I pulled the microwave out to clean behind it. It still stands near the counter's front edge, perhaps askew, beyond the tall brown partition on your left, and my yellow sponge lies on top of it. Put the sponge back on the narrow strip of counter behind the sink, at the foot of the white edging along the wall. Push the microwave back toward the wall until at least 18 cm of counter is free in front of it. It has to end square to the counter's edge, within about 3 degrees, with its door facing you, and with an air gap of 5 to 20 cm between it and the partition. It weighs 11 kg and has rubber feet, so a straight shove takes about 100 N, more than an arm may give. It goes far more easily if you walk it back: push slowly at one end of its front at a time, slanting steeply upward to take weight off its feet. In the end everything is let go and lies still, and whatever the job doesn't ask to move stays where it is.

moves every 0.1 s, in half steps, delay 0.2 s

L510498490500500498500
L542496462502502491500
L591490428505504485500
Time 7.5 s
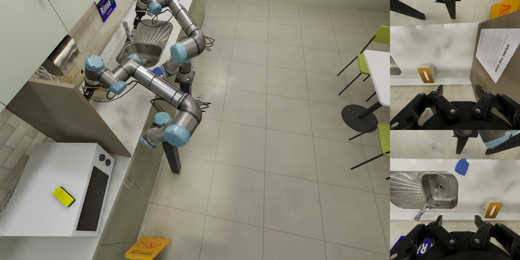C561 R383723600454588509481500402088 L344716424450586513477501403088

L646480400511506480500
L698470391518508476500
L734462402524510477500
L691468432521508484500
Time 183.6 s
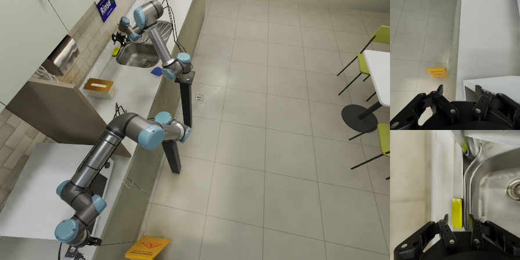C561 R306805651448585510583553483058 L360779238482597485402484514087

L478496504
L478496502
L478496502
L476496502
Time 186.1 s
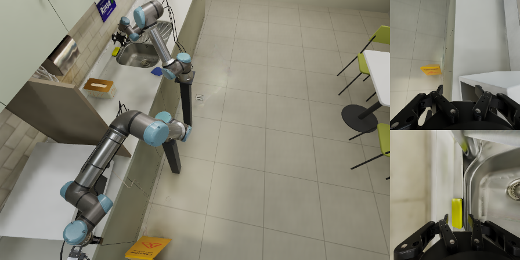C561 R306805651448585510583553483058 L362772241469595492406471516088

L493448518506506523500
L495448517508506523500
L495450519508506523500
L495450519508506523500
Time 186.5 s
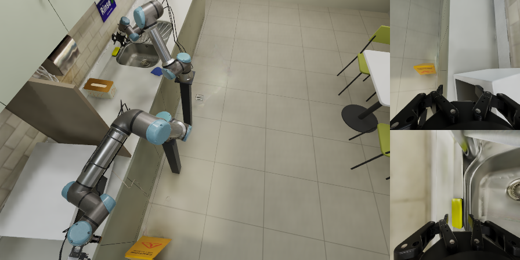C561 R306805651448585510583553483058 L360766243460592495409461518088

L495450519506506523500
L489456516506504519500
L482462513505504515500
L473474509502502512500
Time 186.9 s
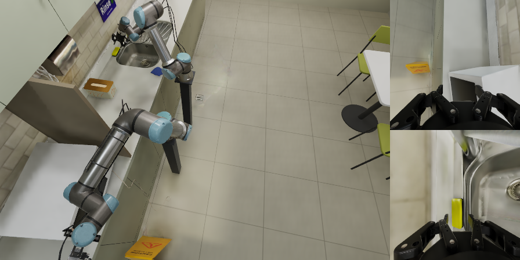C561 R306805651448585510583553483058 L359761246452587500414452518088

L465482506501502508500
L460490503
L456494502
L466500502
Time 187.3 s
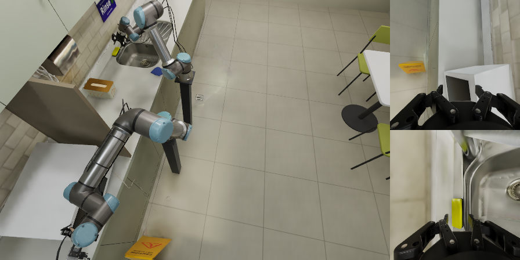C561 R306805651448585510583553483058 L356757247447585502417448519088

L468500502
L470500501
L472500501
L472500501
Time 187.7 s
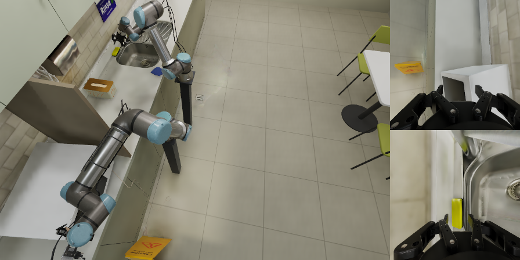C561 R306805651448585510583553483058 L352757248446584502417447519088

L474500501
L474500501
L478500500
L480500500
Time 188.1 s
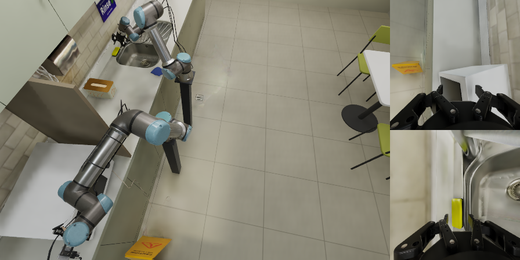C561 R306805651448585510583553483058 L348757248446584502417447519088

L482500499
L484500499
L484500499
L486500499
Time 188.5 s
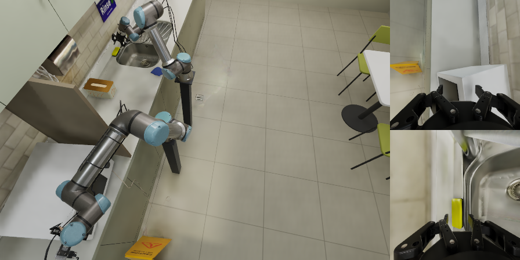C561 R306805651448585510583553483058 L345757248446584502417447519088

L487500498
L490500500
L492500499
L492500499
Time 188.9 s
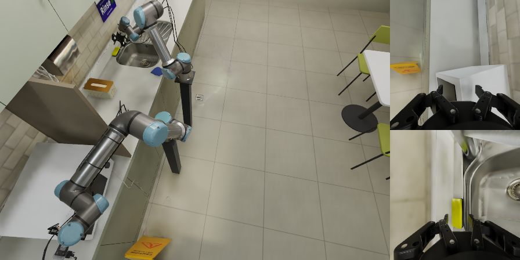C561 R306805651448585510583553483058 L343757248446584502417447519088

L494500499
L494500499
L494500499
L494500499
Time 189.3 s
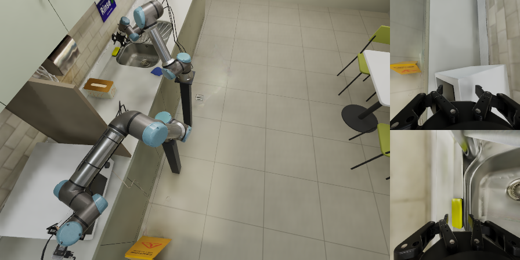C561 R306805651448585510583553483058 L342757248446584502417447519088

L494500499
L493500497
L493500497
L493500497
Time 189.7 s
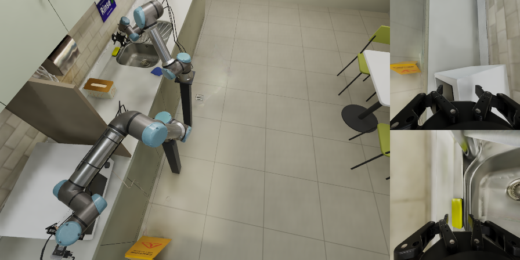C561 R306805651448585510583553483058 L341757248446584502417447519088

L494500499
L494500499
L496500499
hold
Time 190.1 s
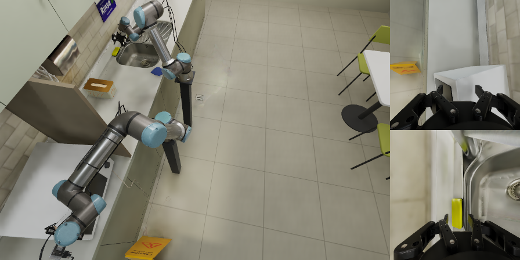C561 R306805651448585510583553483058 L340757248446584502417447519088

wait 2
L498500498
L496500499
L494500499
L492500499
L491498498
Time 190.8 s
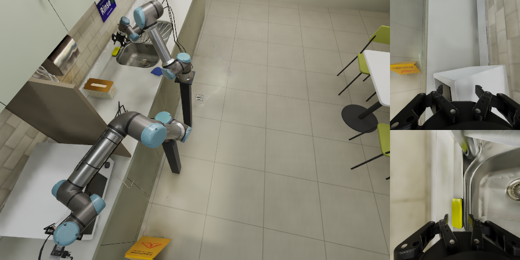C561 R306805651448585510583553483058 L339757248446584502417447519088

L491498498
L491498498500498498500
L492500499
L492500499
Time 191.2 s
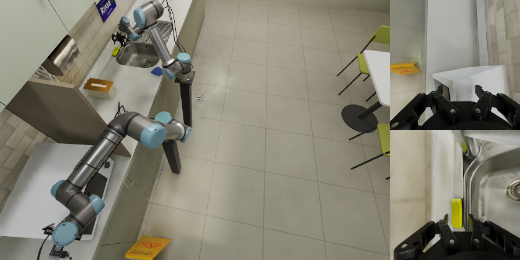C561 R306805651448585510583553483058 L338757248446584502417447519088

L492502501
L494502501
L494504501
L494504501
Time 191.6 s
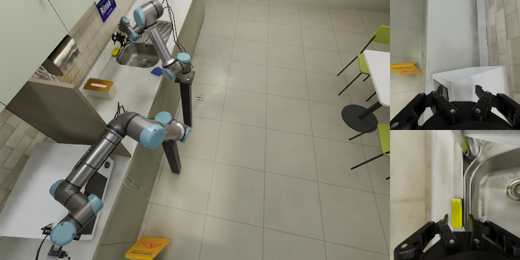C561 R306805651448585510583553483058 L337757248447585501417447518088

L494504501
L494504501
L494502501
L496502501
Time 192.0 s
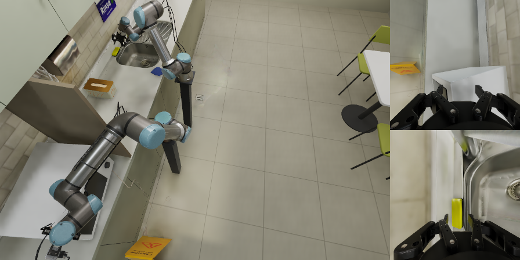C561 R306805651448585510583553483058 L336757248447585501417448518088

hold
hold
hold
hold
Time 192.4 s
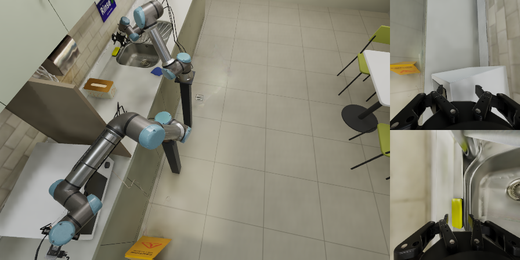C561 R306805651448585510583553483058 L336758248447585501417448518088

L498500500
L496500501
L496500499
L494500499
L494500499
L494500501
L496500501
L496500501
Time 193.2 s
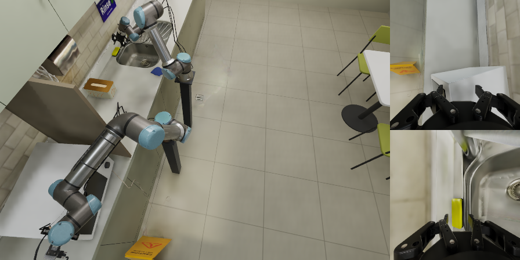C561 R306805651448585510583553483058 L335758248447585501417448518088

hold
L496500501
hold
hold
L496500501
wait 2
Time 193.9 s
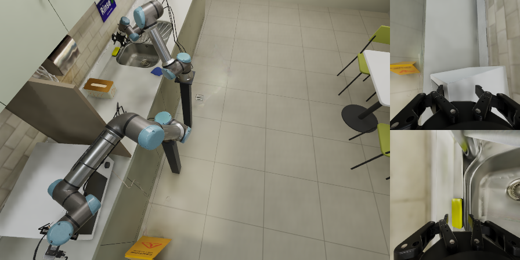C561 R306805651448585510583553483058 L334758248447585501417448518088

L498500500
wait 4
L498500500
hold
L498498498
hold
hold
L496498501
L496498501
L496498501
L496496501
L496496501
L496496501
L496496501
L494496501
L494496501
L494494501
L494494501
L494494499
L494494499
L492494499
L492494499
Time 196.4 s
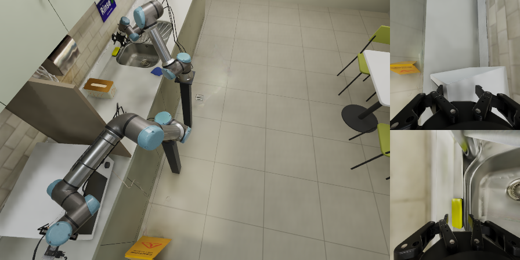C561 R306805651448585510583553483058 L334758248447585501416448518088

L492494501
L492492501
L492492499
L492492499
L490492500
L500500500500500500500
hold
L502500502
L509508502
L521506502
L531504502
L531500502
L538496499
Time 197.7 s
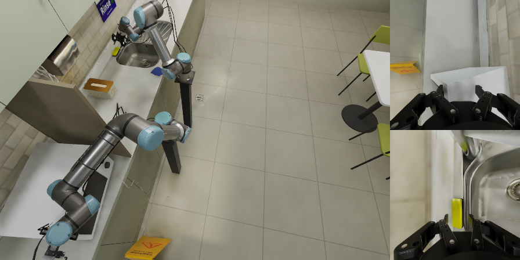C561 R306805651448585510583553483058 L334758248448585501416448518088

L540494499
L535494500
L538494499
L543494500
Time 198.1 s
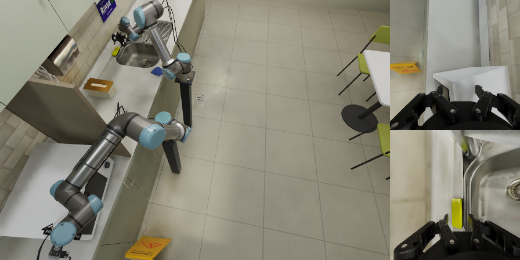C561 R306805651448585510583553483058 L338758248447585501416448518088

L535496500
L539494501
L541494501
L535494502
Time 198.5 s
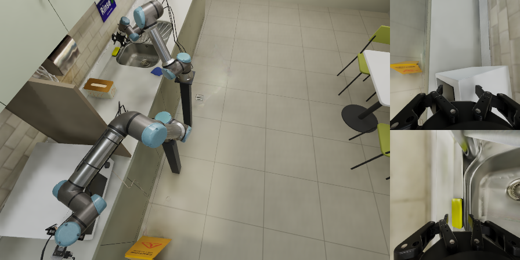C561 R306805651448585510583553483058 L341758247447585501416448518088

L539494501
L543494500
L535494500
L538494499
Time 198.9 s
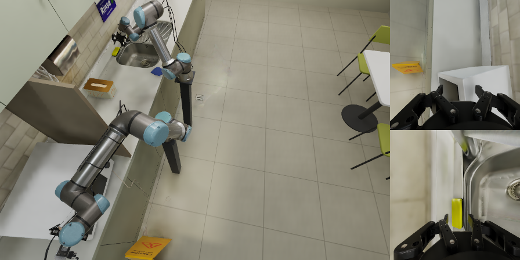C561 R306805651448585510583553483058 L346758247447585501416448518088

L541494501
L535496500
L539494501
L543494500
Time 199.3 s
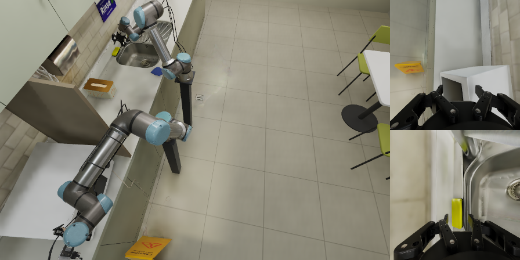C561 R306805651448585510583553483058 L349757247447585501416448518088

L535494502
L539494501
L541494501
L535496500
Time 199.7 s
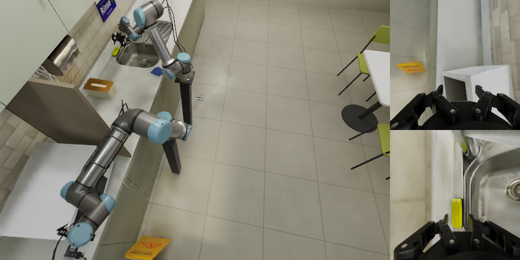C561 R306805651448585510583553483058 L354757247447585501416448518088

L532504496499498496500
L528514495497498492500
L523526490496496489500
L520534488495496485500
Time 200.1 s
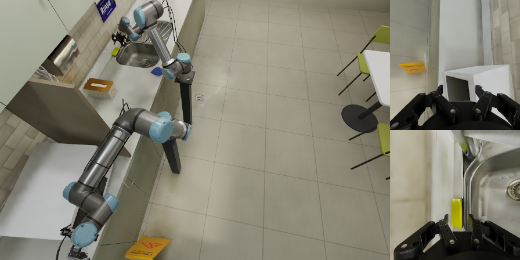C561 R306805651448585510583553483058 L358757247448585501416448518088

L514528489496496489500
L510532488496496487500
L510538488496496487500
L508532490496498489500
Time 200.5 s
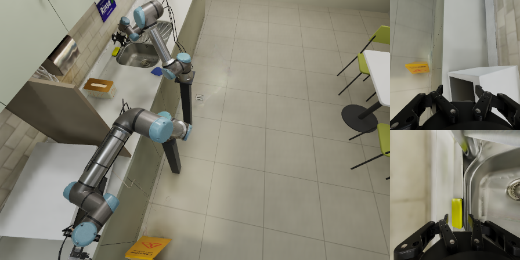C561 R306805651448585510583553483058 L360760245452588499413453517088

L510536488496498487500
L510538488496496487500
L508532490496498489500
L510534488496496487500
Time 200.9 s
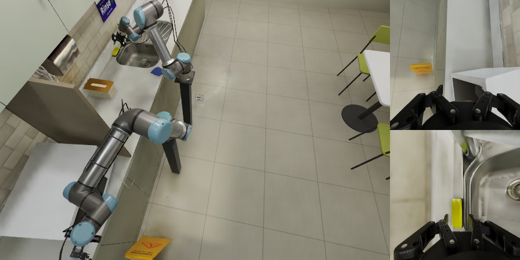C561 R306805651448585510583553483058 L361763244457590496411458517088

L510538488496496487500
L508532490496496489500
L508534488496496487500
L510536488496496487500
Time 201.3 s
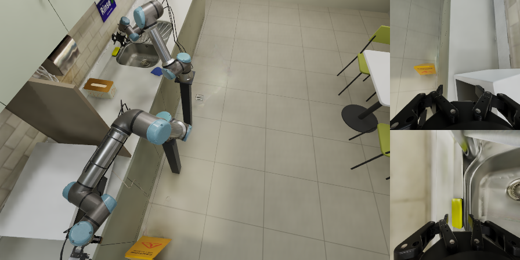C561 R306805651448585510583553483058 L362767242461592494409463517088

L508532490496498489500
L508532490496498489500
L508532490496498489500
L508532490496496489500
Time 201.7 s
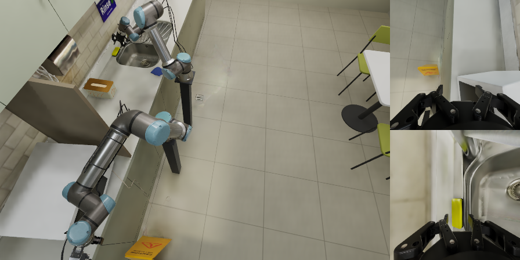C561 R306805651448585510583553483058 L362771241466594491407468516088

L508532490496496489500
L508530490496496489500
L508528490496496489500
L509526492498498490500
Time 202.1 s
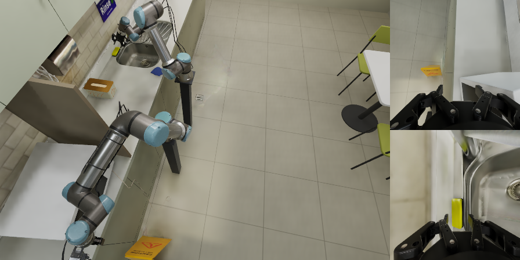C561 R306805651448585510583553483058 L363774240471595489405472516088

L507520495499498492500
L507520495499498492500
L505518495499498494500
L505516495499498494500
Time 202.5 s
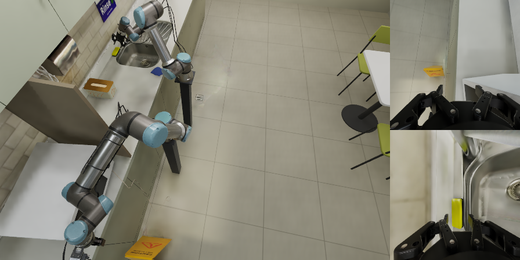C561 R306805651448585510583553483058 L364777239475596488404477515088

L505516495499498494500
L505516495
L505514495499498494500
L506512497
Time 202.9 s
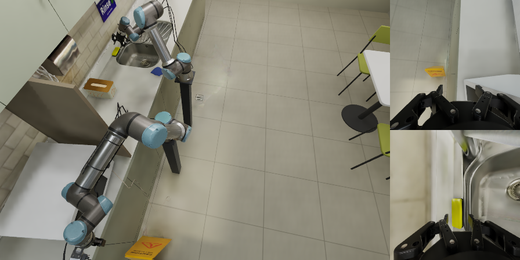C561 R306805651448585510583553483058 L364779238477596487403479515088

L506510497
L502508498
L500508498498500498500
L498508498
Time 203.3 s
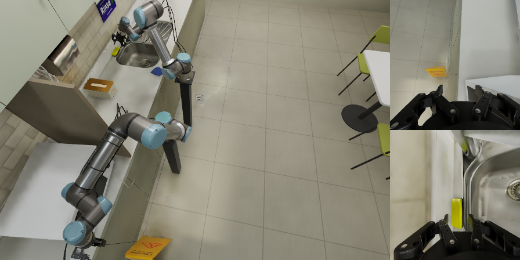C561 R306805651448585510583553483058 L364780237479597486403481514088

L498508498
L498510500500500498500
L498508500
L498508500
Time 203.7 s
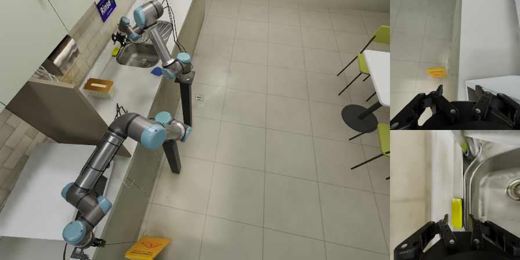C561 R306805651448585510583553483058 L364781237479597485403481515088

L496508501499498496500
L496506501
L496506501
L498504500
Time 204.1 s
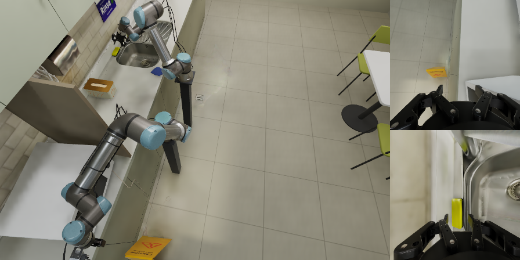C561 R306805651448585510583553483058 L363782237480597485403482515088

hold
hold
hold
hold
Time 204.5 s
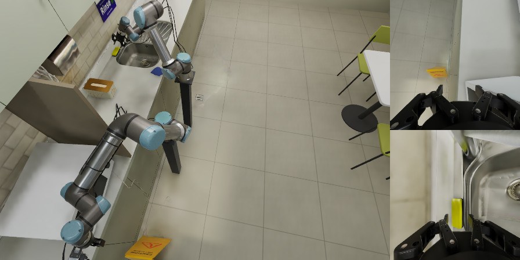C561 R306805651448585510583553483058 L362782237481597485402483514088

L500500498
L496498499
L493496497
L491494498502502500500
L491494498
L491496498
L492496499
L492498499
L492498501
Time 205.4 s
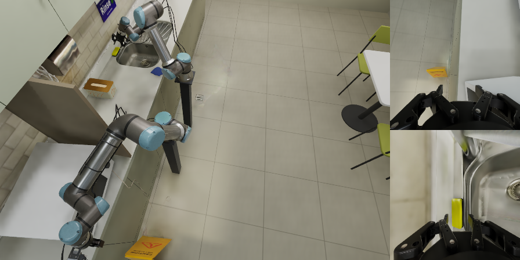C561 R306805651448585510583553483058 L362782237481597485402483514088

L492498501
L494498501
L494498501
L496498501
